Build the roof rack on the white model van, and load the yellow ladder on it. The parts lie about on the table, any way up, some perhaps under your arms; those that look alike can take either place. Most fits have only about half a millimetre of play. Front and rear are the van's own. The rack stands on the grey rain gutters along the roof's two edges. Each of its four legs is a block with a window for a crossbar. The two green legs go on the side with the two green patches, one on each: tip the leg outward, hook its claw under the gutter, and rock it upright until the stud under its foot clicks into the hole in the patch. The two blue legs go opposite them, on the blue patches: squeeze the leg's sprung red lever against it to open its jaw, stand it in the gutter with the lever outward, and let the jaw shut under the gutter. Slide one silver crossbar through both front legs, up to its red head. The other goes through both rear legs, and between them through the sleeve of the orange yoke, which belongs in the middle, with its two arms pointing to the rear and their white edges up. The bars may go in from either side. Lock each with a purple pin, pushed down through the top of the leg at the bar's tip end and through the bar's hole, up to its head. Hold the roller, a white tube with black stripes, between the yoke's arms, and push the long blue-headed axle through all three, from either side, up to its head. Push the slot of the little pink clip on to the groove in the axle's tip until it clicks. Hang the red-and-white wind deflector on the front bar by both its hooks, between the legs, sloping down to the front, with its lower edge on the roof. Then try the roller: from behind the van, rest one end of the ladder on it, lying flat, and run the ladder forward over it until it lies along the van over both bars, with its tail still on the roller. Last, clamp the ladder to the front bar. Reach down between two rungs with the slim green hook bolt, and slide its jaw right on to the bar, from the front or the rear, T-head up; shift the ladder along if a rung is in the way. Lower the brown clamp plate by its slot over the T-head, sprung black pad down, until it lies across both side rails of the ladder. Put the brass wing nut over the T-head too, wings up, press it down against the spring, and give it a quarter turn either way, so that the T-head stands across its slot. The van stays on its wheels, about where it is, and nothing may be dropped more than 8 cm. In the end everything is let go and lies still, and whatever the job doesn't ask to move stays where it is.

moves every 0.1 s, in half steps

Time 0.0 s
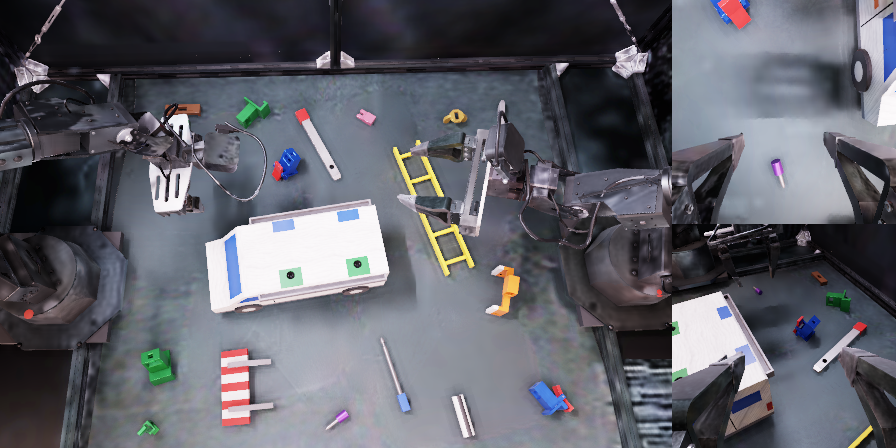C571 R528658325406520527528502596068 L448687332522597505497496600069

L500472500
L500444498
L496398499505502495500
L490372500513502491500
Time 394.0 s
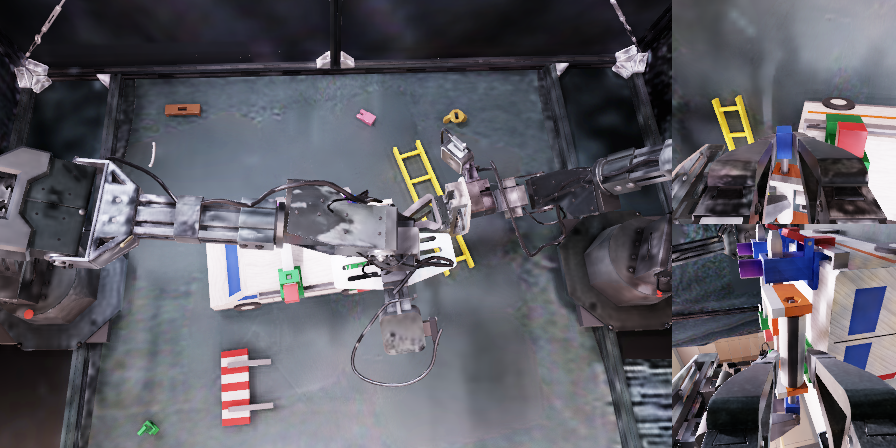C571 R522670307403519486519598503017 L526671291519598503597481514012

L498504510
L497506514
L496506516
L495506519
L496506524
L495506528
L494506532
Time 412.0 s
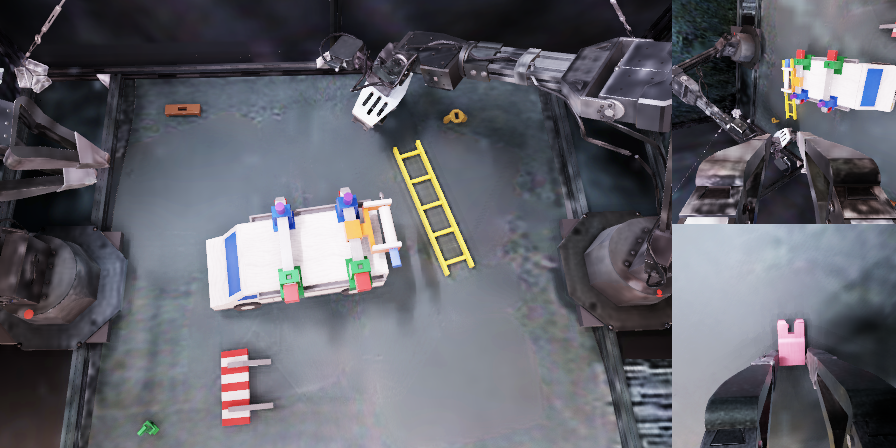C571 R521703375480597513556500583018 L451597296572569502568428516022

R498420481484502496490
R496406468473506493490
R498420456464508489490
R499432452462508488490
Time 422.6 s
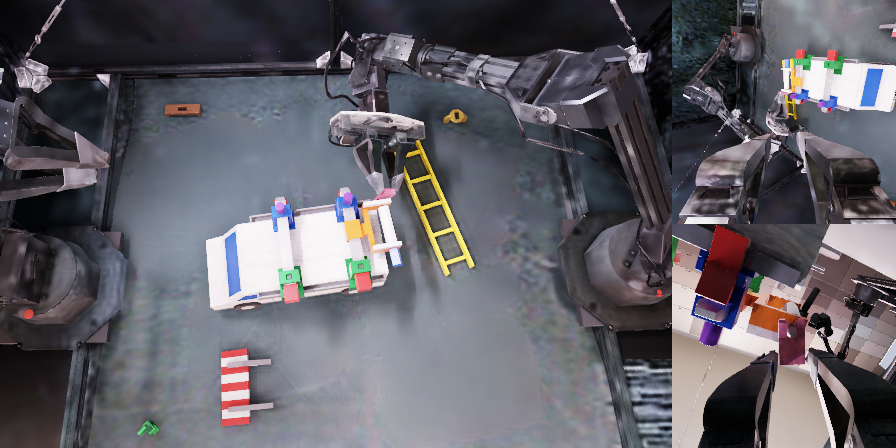C571 R522666321506522403590542515019 L451597296572569502568428516022

R499502498500500500508
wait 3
R501498506
R499496514
R500494527
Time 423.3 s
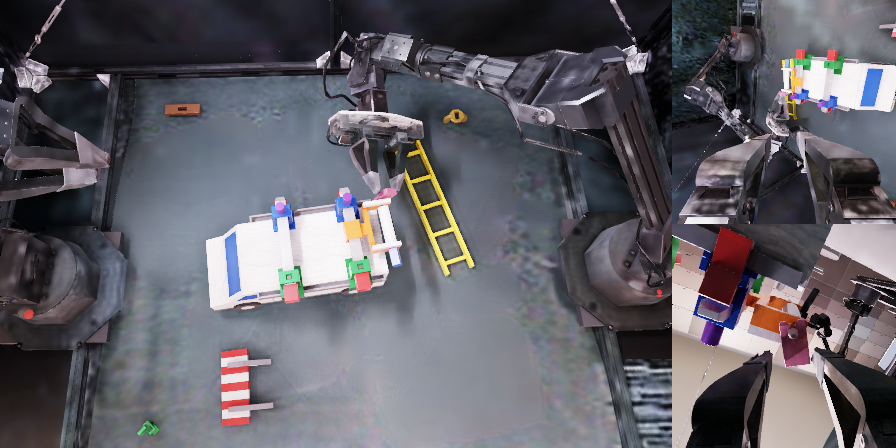C571 R522666321506522403589542515027 L451597296572569502568428516022

R501494531
R500494533
R503494532
R502494527
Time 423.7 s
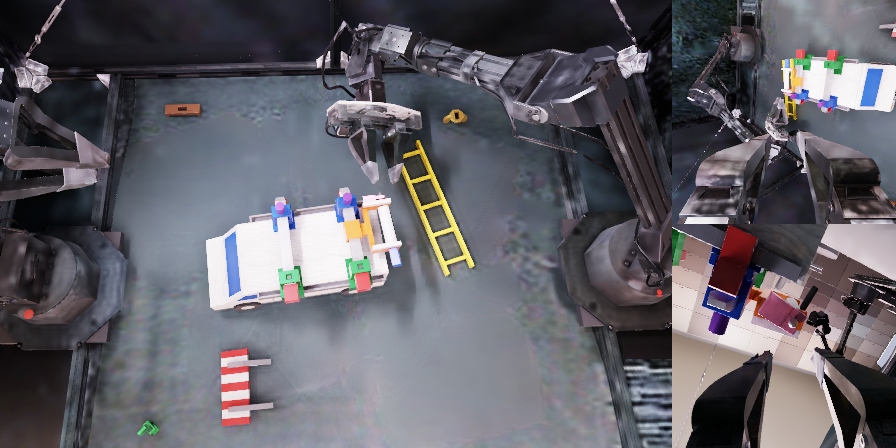C571 R522666325507522403589542516027 L451597296572569502568428516022

R502496527
R502494527
R502494525
R503496521
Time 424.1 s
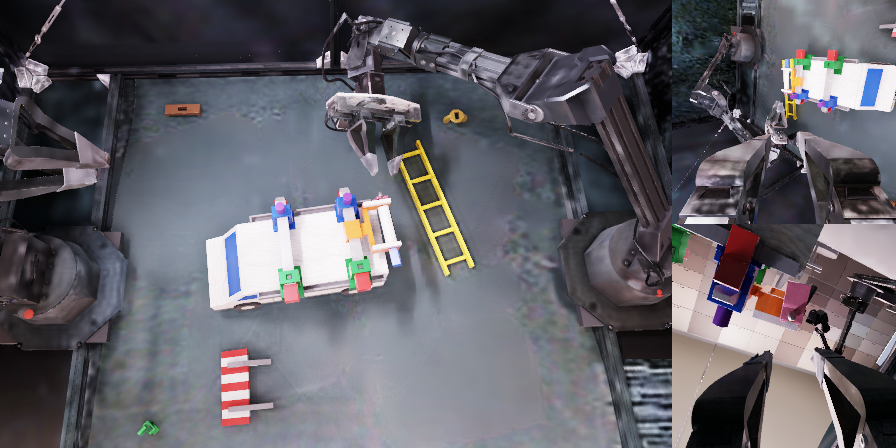C571 R521665328507522403589542516027 L451597296572569502568428516022

R502496515
R501496511
R502498509
R502498509
R502500509
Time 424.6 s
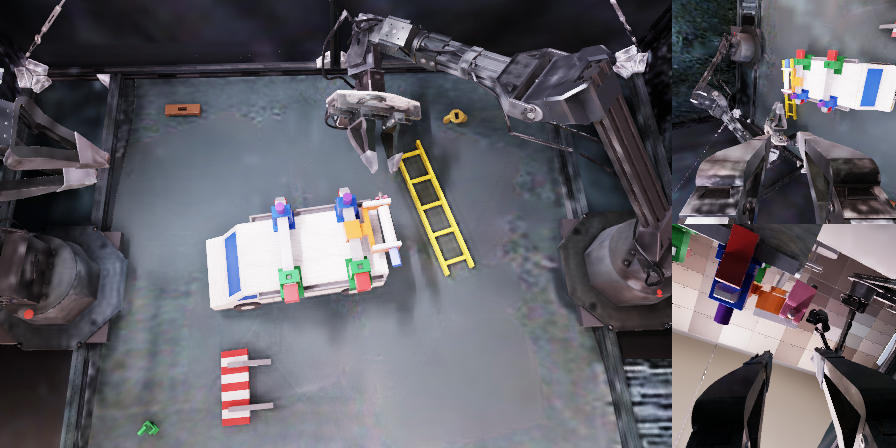C571 R521665329507522403589542515027 L451597296572569502568428516022

R502498507
R501498504
hold
hold
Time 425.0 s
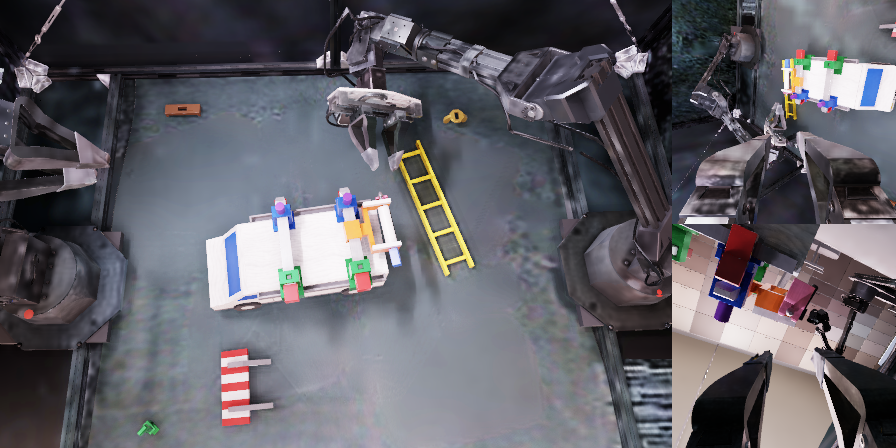C571 R522665329506522403589542515027 L451597296572569502568428516022

hold
R500500500500500500540 L510486500496494501494
R500500500500500500540 L520474501492490500494
R500478500503502497526 L537498501484482498500
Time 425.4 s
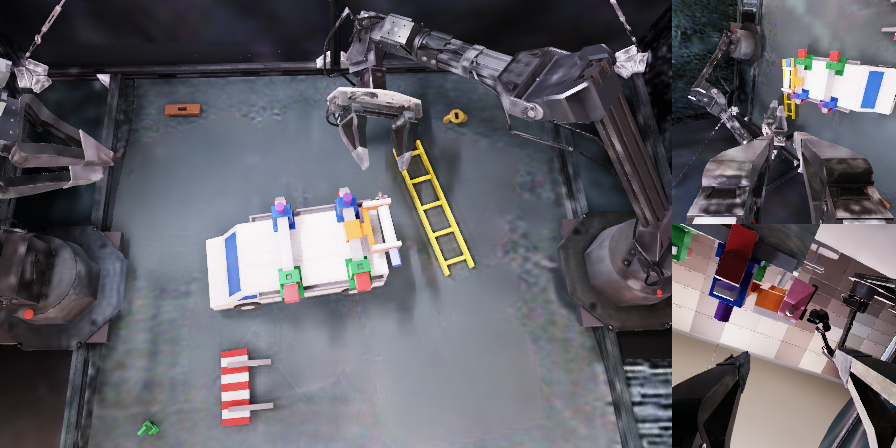C571 R522665329506522403590541515063 L454595297571570503568430521016

R500458498503506495507 L549526502478474497500
R501458496505506497500 L539530501482480498500
R502462492510512494500 L541542500484482500500
R503476488514518487500 L547552501480476499500
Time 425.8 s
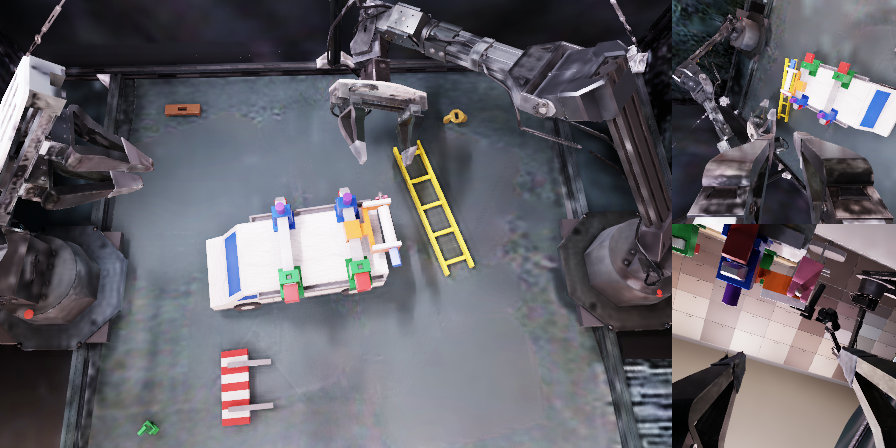C571 R521660329503524403592538512067 L460600297572569505563432537016

R503482488513516489500 L539544501484480500500
R505488489514518487500 L541544500482482500500
R505490487514522483500 L547552501478478499500
R505492489512518486500 L539544501482480500500
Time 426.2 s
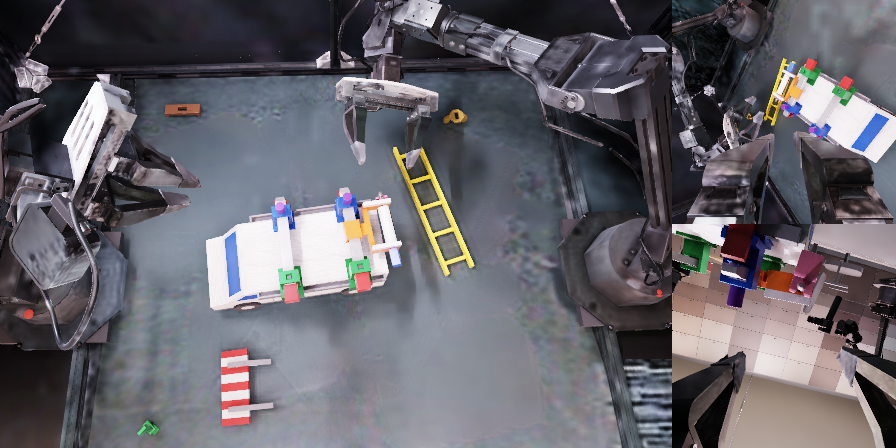C571 R521658328493533406596528503067 L469610297571571505557439555016

R507492489514518487500 L538544503482478500500
R505496487514520483500 L544550505480476499500
R505494489514518487500 L538542503484482498500
R505494487514518485500 L540544504484480498500
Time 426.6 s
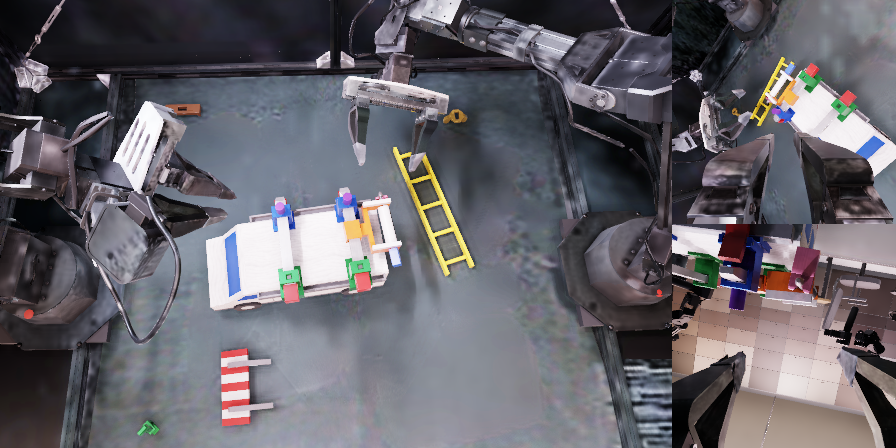C571 R521657326486541410598520493067 L476619297570571507549446569016

R507496487514522483500 L546550505480474499500
R505496487512516486500 L538540503484480498500
R507496487514518485500 L538540503482480498500
R506498483515520481500 L545546503480476497500
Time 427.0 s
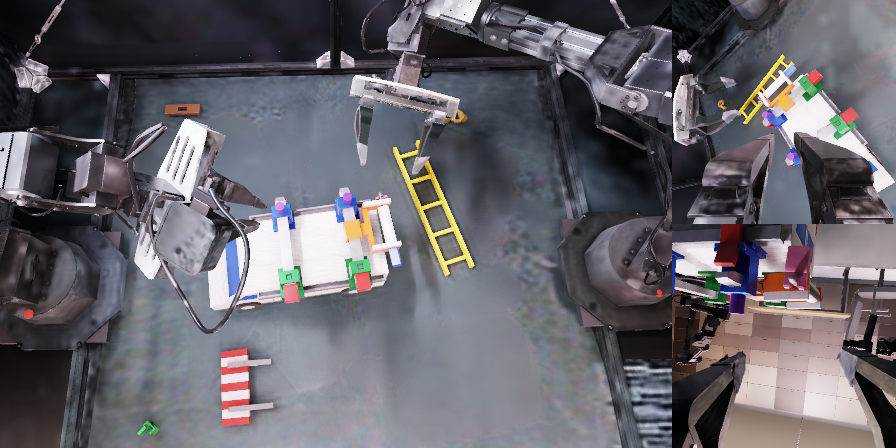C571 R522656325479550416598512482067 L483627297568573508537456581016

R506498485512516486500 L538538505484480498500
R506498483512516486500 L540540506484480498500
R505500481514520483500 L544546505480476497500
R505502481512514484500 L535536507484480496500
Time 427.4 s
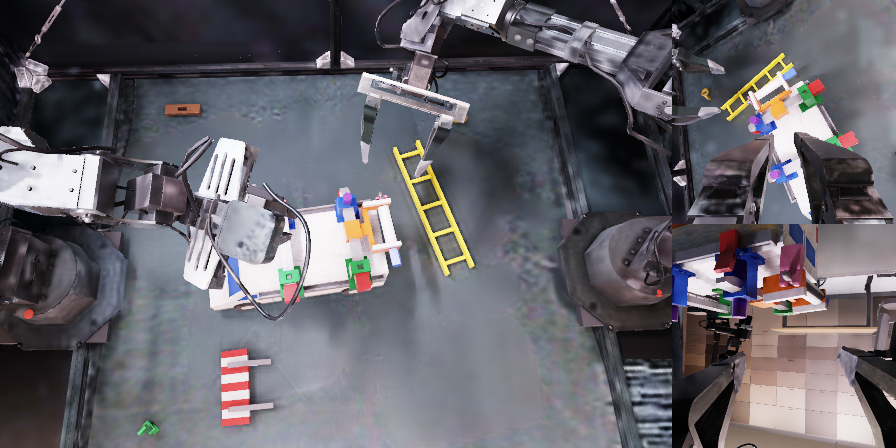C571 R522655325474557422596505472067 L490635297567574509527465590016

R504504483506506491500 L537538507483480496500
R505508487 L545544509480476497500
R505508489 L537536509484480498500
R505506489 L539534508484480496500
